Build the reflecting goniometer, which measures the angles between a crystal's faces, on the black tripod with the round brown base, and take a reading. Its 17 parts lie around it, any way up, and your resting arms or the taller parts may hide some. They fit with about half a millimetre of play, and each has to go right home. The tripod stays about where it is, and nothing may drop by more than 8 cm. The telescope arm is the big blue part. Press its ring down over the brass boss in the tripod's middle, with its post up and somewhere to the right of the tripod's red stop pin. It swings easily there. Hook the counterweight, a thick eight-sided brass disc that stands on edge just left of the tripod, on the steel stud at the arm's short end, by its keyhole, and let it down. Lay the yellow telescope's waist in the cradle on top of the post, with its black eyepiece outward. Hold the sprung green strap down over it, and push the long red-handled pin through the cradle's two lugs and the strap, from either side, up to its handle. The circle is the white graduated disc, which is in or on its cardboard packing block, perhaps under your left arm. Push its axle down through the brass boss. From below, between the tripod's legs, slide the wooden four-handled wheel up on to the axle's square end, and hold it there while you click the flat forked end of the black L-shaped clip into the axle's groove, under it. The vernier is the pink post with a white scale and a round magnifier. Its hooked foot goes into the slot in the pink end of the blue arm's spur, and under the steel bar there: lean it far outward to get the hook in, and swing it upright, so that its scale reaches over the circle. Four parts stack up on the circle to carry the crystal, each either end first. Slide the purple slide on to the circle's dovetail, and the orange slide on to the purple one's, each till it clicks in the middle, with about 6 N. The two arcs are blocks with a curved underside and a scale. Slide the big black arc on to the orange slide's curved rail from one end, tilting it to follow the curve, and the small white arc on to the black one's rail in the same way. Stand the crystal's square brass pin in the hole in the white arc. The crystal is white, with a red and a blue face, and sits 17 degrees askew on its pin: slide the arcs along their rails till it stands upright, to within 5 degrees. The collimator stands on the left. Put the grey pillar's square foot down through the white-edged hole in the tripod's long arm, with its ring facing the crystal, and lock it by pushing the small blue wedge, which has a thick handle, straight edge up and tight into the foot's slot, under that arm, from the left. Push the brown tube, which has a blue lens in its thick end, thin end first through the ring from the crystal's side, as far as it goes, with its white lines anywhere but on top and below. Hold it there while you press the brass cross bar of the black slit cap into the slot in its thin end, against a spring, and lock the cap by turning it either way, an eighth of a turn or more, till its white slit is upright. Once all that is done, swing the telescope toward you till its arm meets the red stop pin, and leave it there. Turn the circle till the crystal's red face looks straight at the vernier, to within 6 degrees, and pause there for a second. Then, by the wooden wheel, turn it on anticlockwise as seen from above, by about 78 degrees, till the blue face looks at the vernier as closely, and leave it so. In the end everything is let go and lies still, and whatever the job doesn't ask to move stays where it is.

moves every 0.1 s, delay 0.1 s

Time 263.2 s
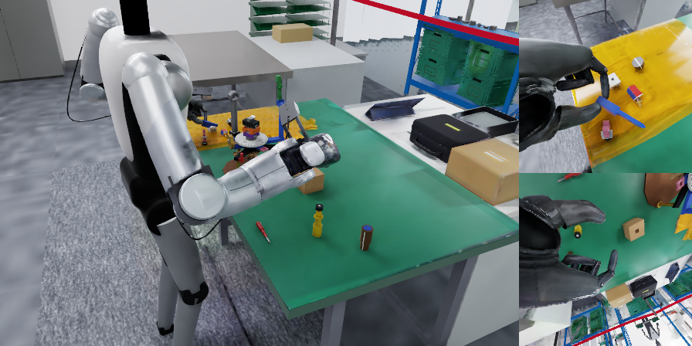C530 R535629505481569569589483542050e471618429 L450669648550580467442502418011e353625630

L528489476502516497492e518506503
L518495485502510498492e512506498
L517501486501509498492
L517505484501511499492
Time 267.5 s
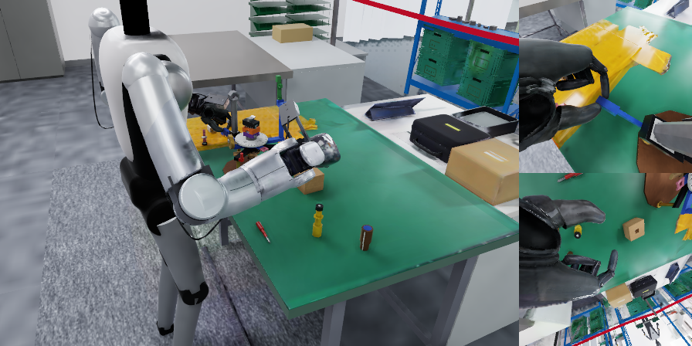C530 R535629505481569569589483542050e471618429 L470670628539579454416511447011e370630630

L502498498
L502499498e502503493
L502499497e501503492
L500499497
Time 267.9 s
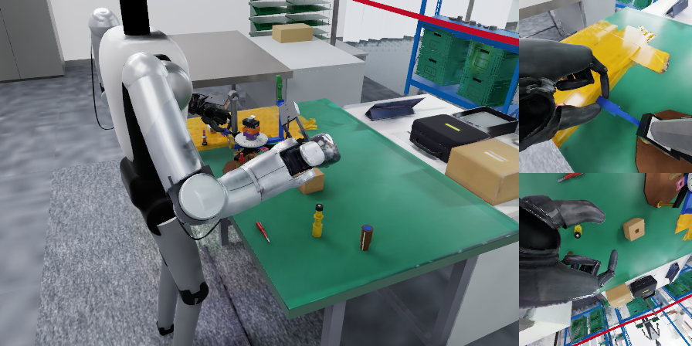C530 R535629505481569569589483542050e471618429 L471670627539580454416511447011e371631629

L500499498
L501499499
L502499499
L502499498
L502499499
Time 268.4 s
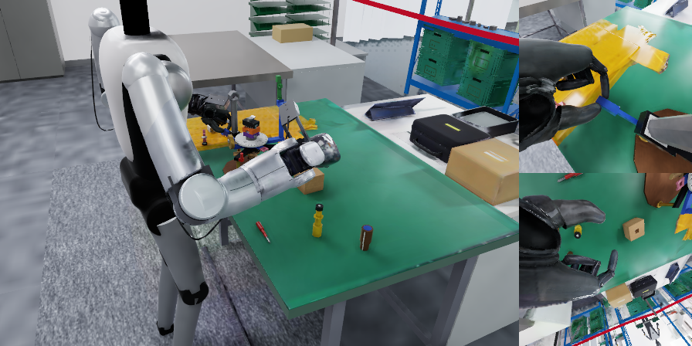C530 R535629505481569569589483542050e471618429 L471670626539580454416511447011e371631627

L501499499
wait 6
L502499499
L502499498500500499492
L503499497
L503499497
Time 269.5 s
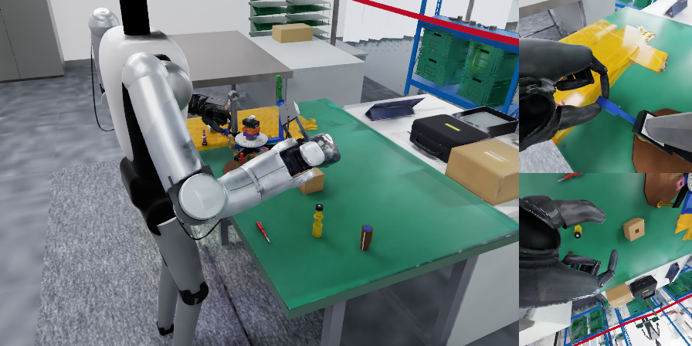C530 R535629505481569569589483542050e471618429 L472670625540579454416511447011e371631627

L503499497
L502499497
L502499497
L503499497
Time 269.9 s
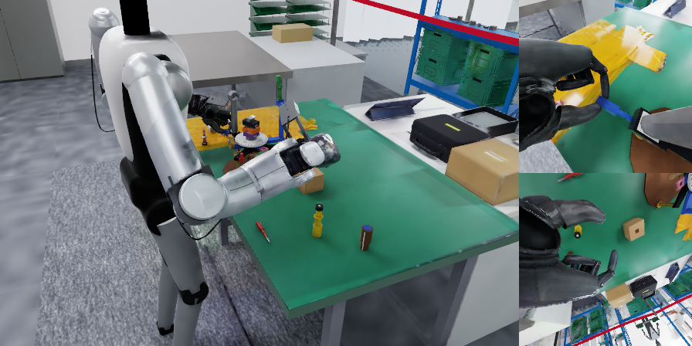C530 R535629505481569569589483542050e471618429 L472670624540579454416511447011e372632626

L503499497e502503492
L502499498e502503492
hold
hold
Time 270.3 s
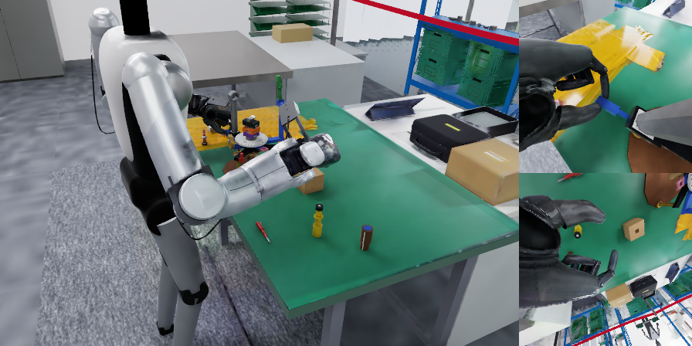C530 R535629505481569569589483542050e471618429 L473670623540579454416511447011e372632624

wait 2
L501500499
L501500498
L502500498
L502500498
L502500498
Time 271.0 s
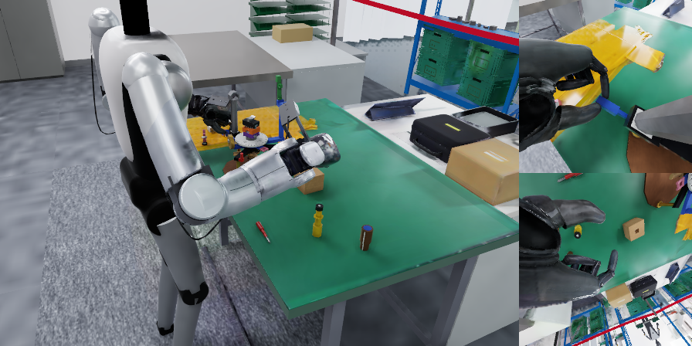C530 R535629505481569569589483542050e471618429 L473670623540579454416512447011e372633624

L501500498
L501500498
L502500498e501503492
L502500497e502503491
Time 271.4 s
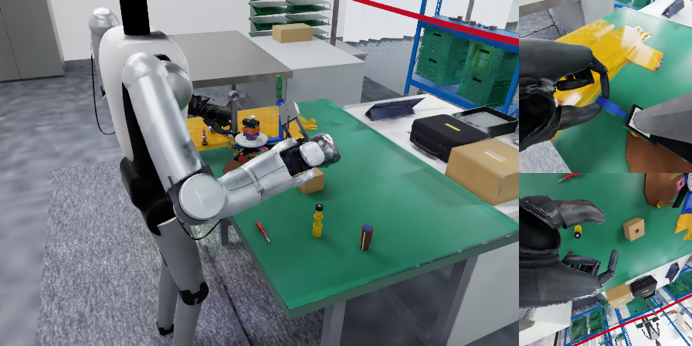C530 R535629505481569569589483542050e471618429 L474670622540579454416512447011e373633623

L501500497
L501500497
L501500497
L501500497
L501500497
L501500497
L501500497
L500500498
hold
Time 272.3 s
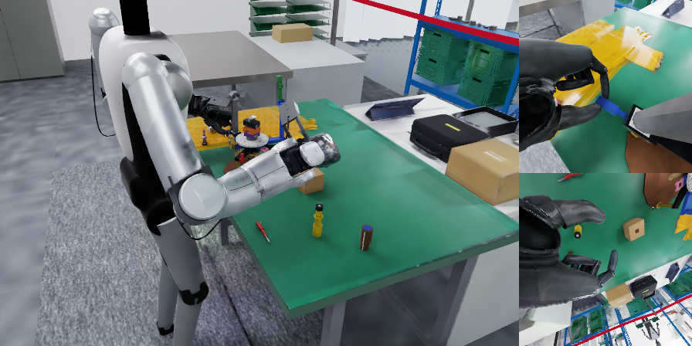C530 R535629505481569569589483542050e471618429 L474670622540579454416512447011e373633621

L500500498
L500500498
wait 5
L500501498499500499493
L500501498497500498493
L500501498
hold
L500500499501500501493
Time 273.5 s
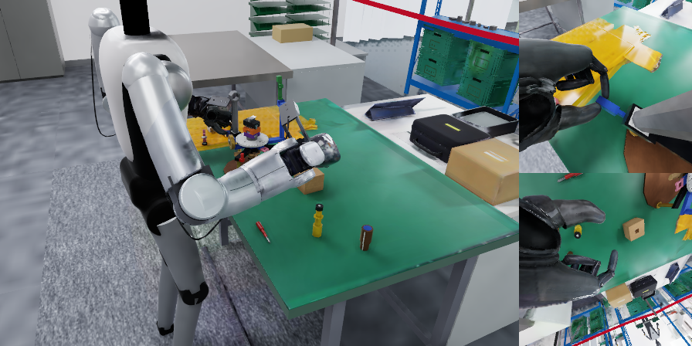C530 R535629505481569569589483542050e471618429 L474670622541578453416512447011e373634621

L500499499503500502493
L500500499502501501493
L500501499499501499493
Le501502494
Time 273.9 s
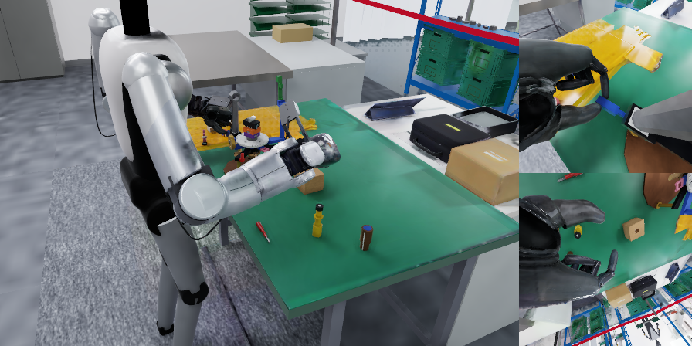C530 R535629505481569569589483542050e471618429 L474670621541579454416512447011e373634621

Le501502493
hold
hold
hold
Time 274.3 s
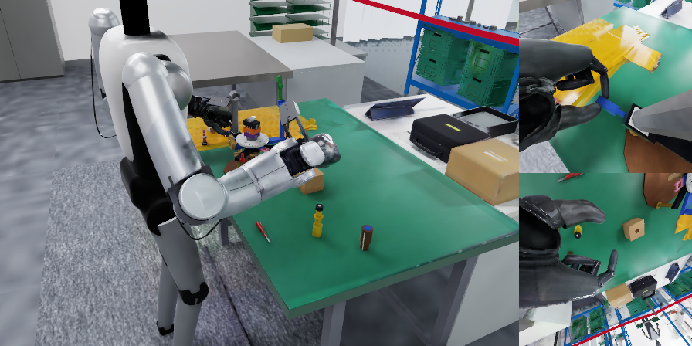C530 R535629505481569569589483542051e471618429 L474670621541578453416512447011e373634619

hold
L500500500
hold
L501500499
L501501499
L501500499
L500499499502500502493
L500500499501500501493
hold
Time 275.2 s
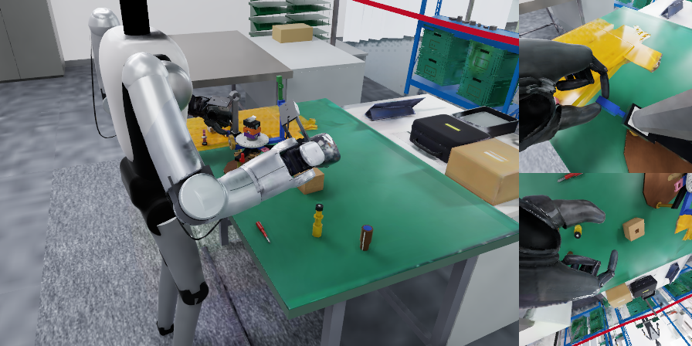C530 R535629505481569569589483542051e471618429 L474670621541579453416512447011e373634619

Le502502494
Le502502494
hold
hold
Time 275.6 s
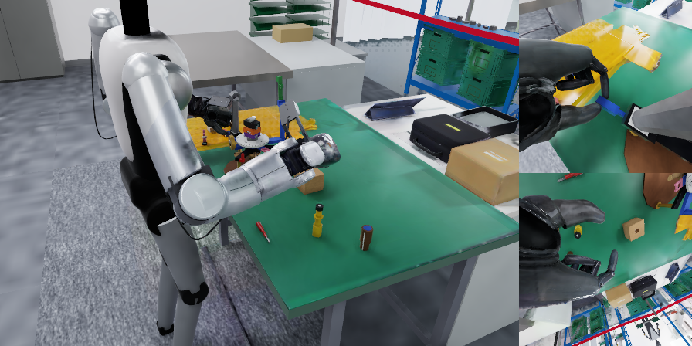C530 R535629505481569569589483542051e471618429 L474670621541578453416512447011e374635617

hold
L501500499500500500514
L501500500500500500514
L500500500500500500511
hold
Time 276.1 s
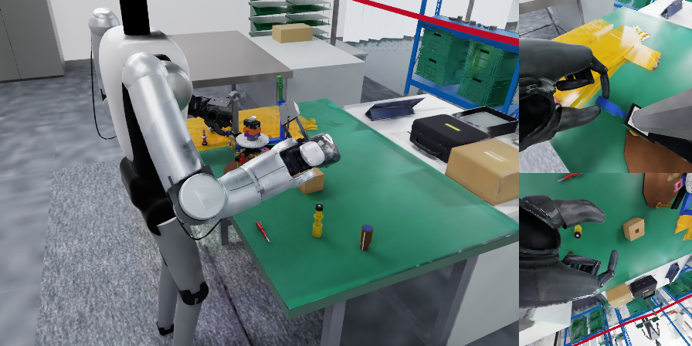C530 R535629505481569569589483542051e471618429 L474670621541578453416512447017e374635617

hold
hold
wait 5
R507507496493503499500 L496493505500500500532
R515515491485505498500 L492485509500500500532
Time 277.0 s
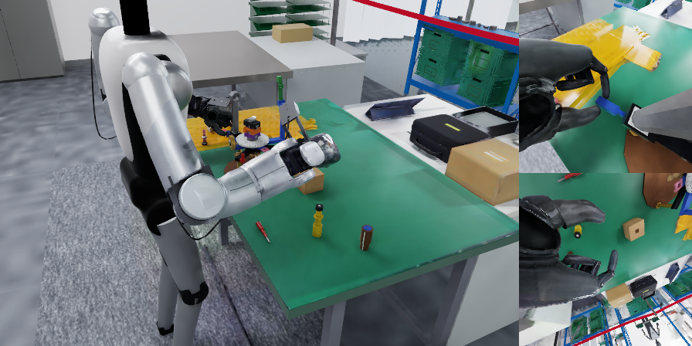C530 R536630505482572567590484541051e472618429 L474669621541578453416512447032e373634618

R517516490484505498500 L489480520502500499518
R516514490485505498500 L486482527504500500500
R511510494490504498500 L489488523504499500500
R510508495491503498500 L493500526507499499500
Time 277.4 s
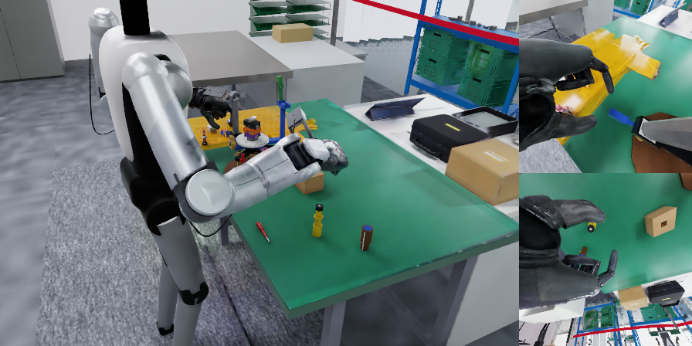C530 R542635501488584553592489538051e475616429 L471661627542579455416515448047e370633622

R512511493489504499500 L495508533510500498500
R512511493489504499500 L496510537511499499500e499496511
R512511493489504499500 L497510537511499498500e501497510
R513512493488504499500 L498511538511499497500
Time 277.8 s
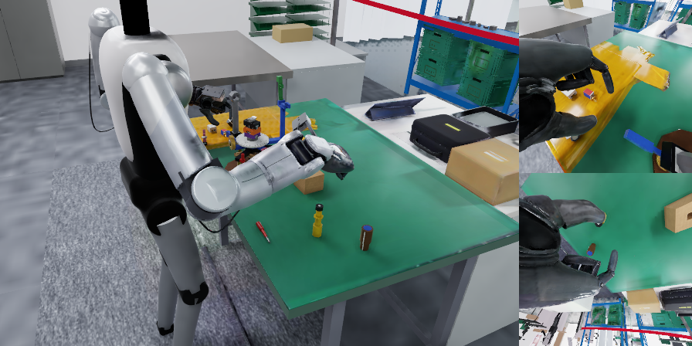C530 R546640498492591540594493534051e477615430 L469663639544582465416524451047e368631626

R512510493489503499500 L497511537511499498500
R512510494489503498500 L497511536511499498500
R513512493488504498500 L497511538512500498500
R511511495489504499500 L497511536511500498500
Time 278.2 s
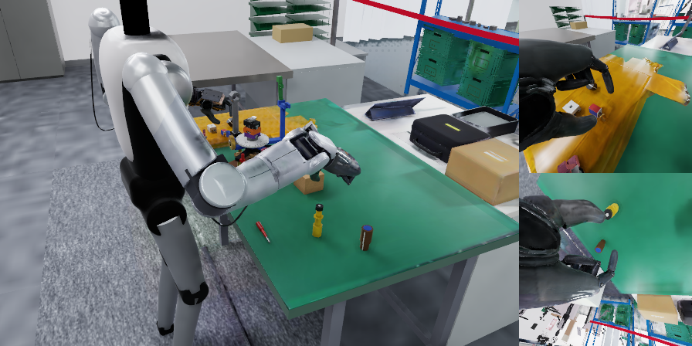C530 R552645495496597525595496530051e481614432 L469667652549584477417536456047e370630631

R511511495489504499500 L497510536511499498500
R512512494489504499500 L497511537512499498500
R512511495490504499500 L497511535511500498500
R512511495489504499500e505506516 L497511535511500498500
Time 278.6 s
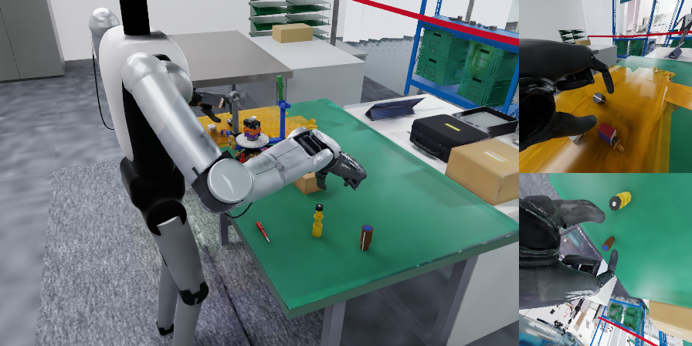C530 R556649492499600509597499524051e484614436 L468671666552585490419546463047e373628635

R512512495488504499500e505507519 L497511537512499498500
R511511497490504499500 L498509536511499498500
R513513495488504498500 L499505521506499499500
R516516492485505498500 L500502507
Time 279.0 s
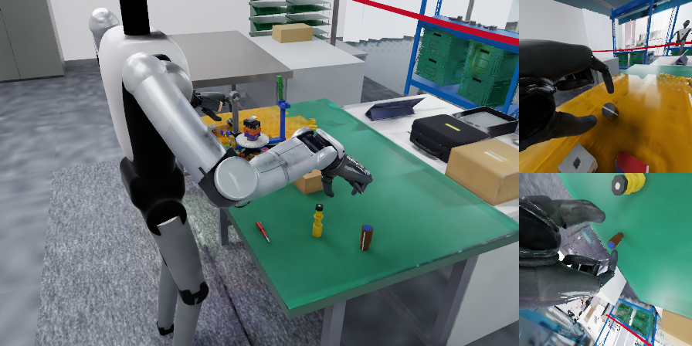C530 R562655488501599489598501517051e487616444 L468674679556583503421554471047e380627638

R517517492484506498500 L499502501
R518516492484506498500e509504531 L498502501
R510509497491503499500e503507524 L498502502
R507510502494503501500 L499502502
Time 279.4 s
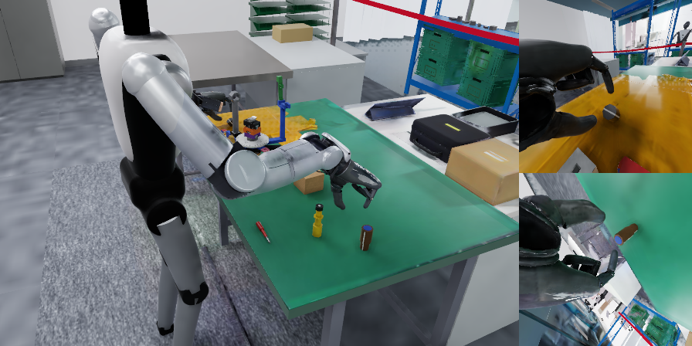C530 R568660484503595469599501510051e490616451 L468674679556583503421554471047e380626638

R510511496490504500500 L499501502
R510510496490503499500 L499501501
R506505499495501499500e501503517 L498501501
R505505499495502499500e499504517 L498502501
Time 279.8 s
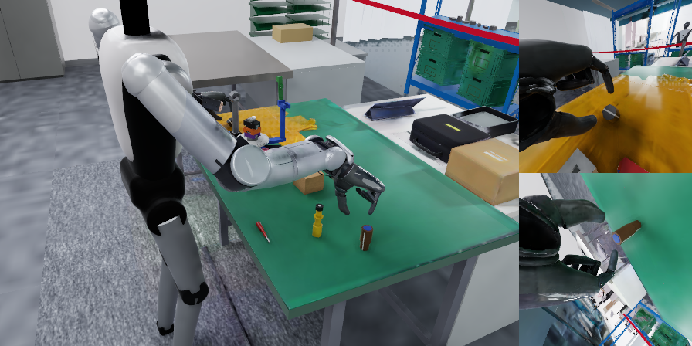C530 R572664482502590457600501506051e492616458 L468674679556583503421554471047e381626638

R503508501496502500500 L498502501
R504507500496502500500 L498502502
R505504499496502500500 L498502502
R504503499496501500500 L498502502
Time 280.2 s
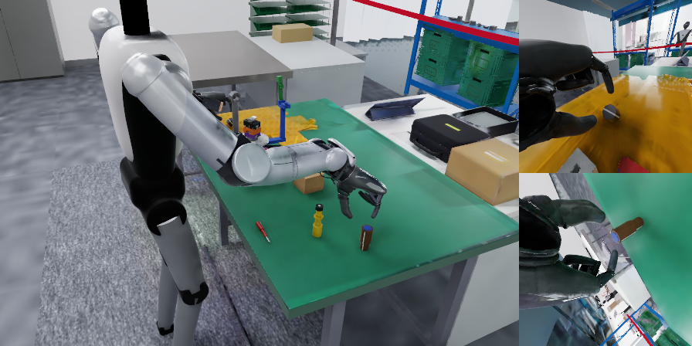C530 R574666481501588452600501503051e493616463 L468674679556583503421554471047e380626638

R504503500497501499500e499502513 L499501502
R503504499497501499500e499502514 L499501502
R501506503499501501500
R501504501 L499501501
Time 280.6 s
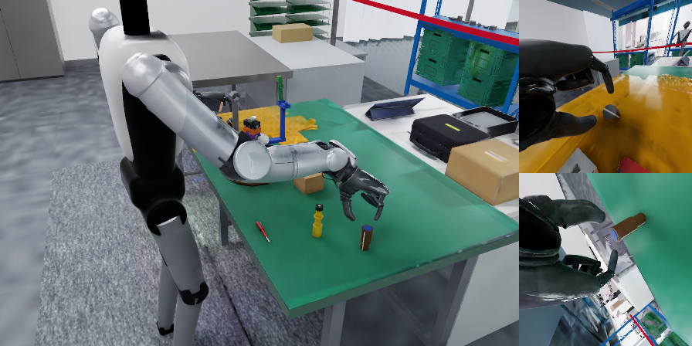C530 R575668480500585447600500501051e494616467 L468674679556583503421554471047e381626638

L499501501
hold
hold
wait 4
R501507496499498500489 L503506501500500500491
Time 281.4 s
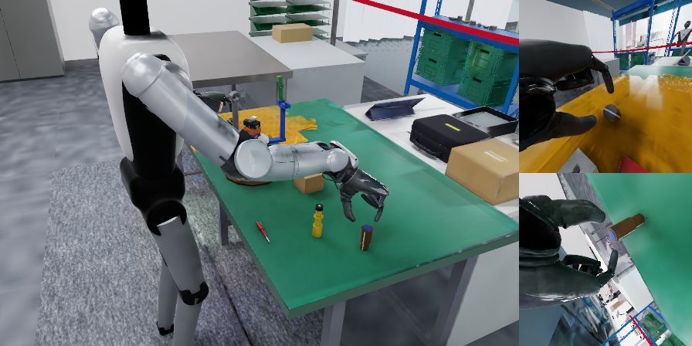C530 R576668481500585447600500501051e494616468 L468674679556583504421554471047e381626638

R502513493498495500489 L507511501500500500491
R501510492498497500500 L508507500
R501508492499498500500 L507505500
R501509493500497500500 L506506501
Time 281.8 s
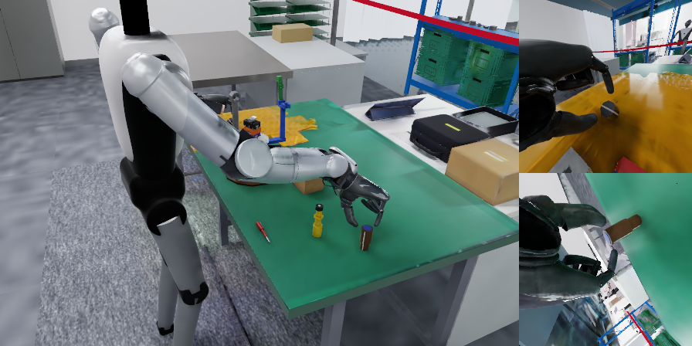C530 R576672479503584446600500506043e494615467 L469678680555583504421554471043e385626638

R501509492499497500500 L507507499
R500507494 L506504500
R500504496 L504502499
R500503497500499500500 L504502500500499499500
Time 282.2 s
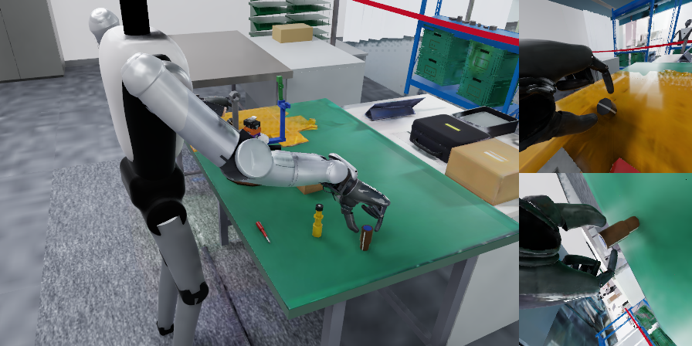C530 R576675477505584446600500509042e494615466 L471680680555583504421554471043e390626638

R501502498 L504503499
R500503496 L505503499
R500502497 L504502500
R500502497499499500500 L503500500
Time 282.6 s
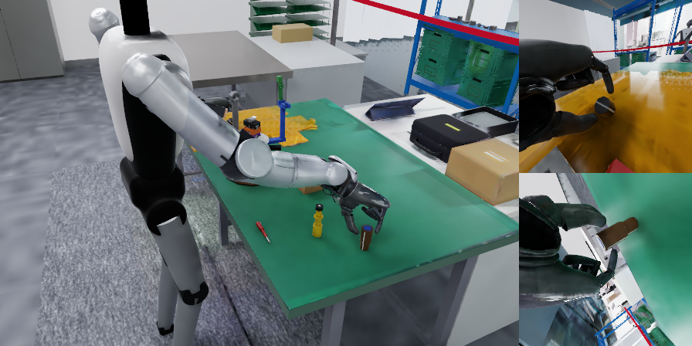C530 R576676477506584446599500510042e494615466 L472682680556583505422554470043e393626637

R501504497
R501503497
Re501498496
Re501499495
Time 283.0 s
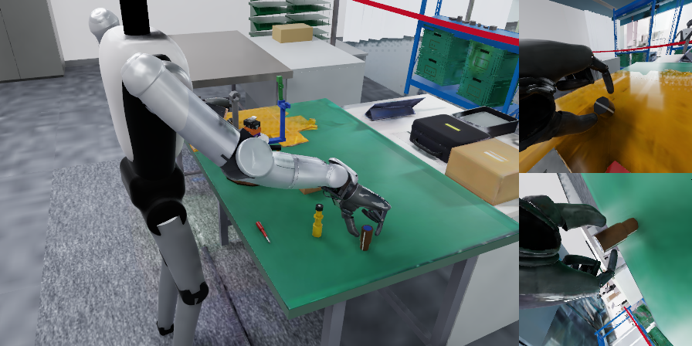C530 R576677476506584446599500511042e495615467 L472682681556583505422554470043e393625637

R501498497
R500499497
hold
hold
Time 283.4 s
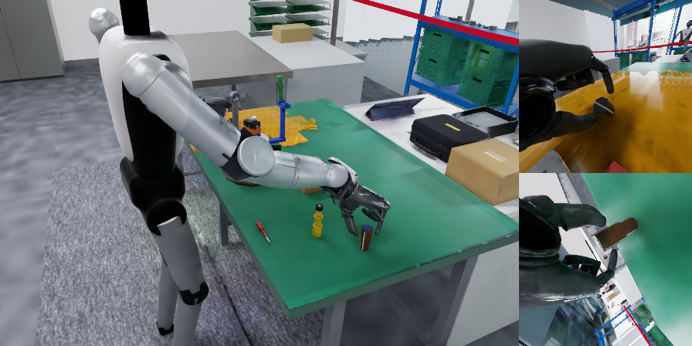C530 R577677476506583445599500512042e495614466 L473682680556583505422554470043e394625637

hold
hold
R500500499500499500460 L500500500500500500460
R500500500500499500460 L500500500500500500460
R500500500500500500476 L500500500500500500475
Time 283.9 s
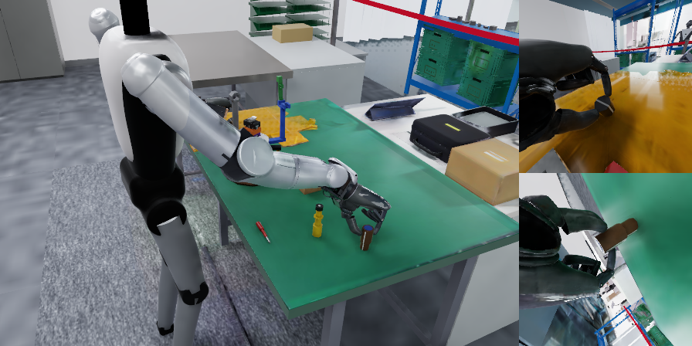C530 R577677476506583445599500512029e495615465 L473682680556583504422554470028e394625637

R500500500500500500476 L500500500500500500475
R500500500500500500476 L500500500500500500475
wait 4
L500500500500500500514
L500500500500500500513
L500500500500500500512
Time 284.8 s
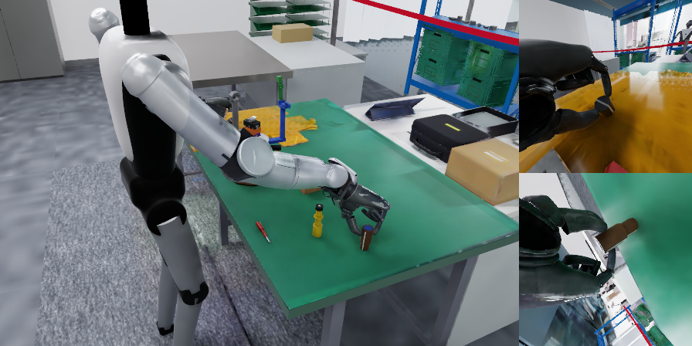C530 R577677476507583445599500512029e495615465 L473682680556583504422554470032e394625637

hold
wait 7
L500502500499500501500
L501503500498500503500
L501503501497500504500
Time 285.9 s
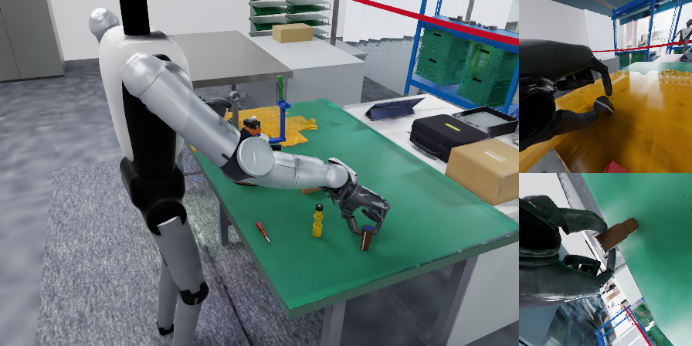C530 R577677476507583445599500512029e495615465 L473682680555584503421553470033e394625638

L501502502498500503500
L501501503499500503500
L501503503498500503500
L500501503
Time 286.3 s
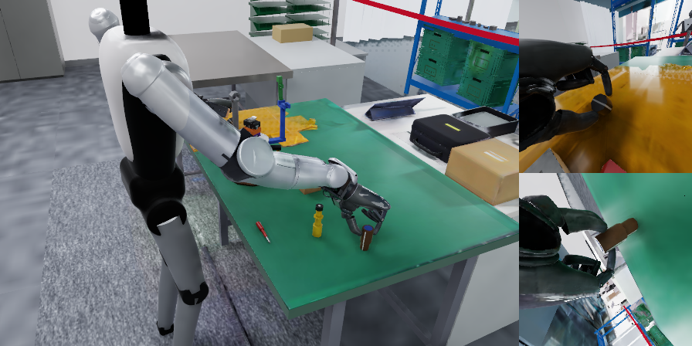C530 R577677476507583445599500512029e495615465 L474683680551586500418548468033e395624638

L500500502
hold
hold
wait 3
L499500501500500500464
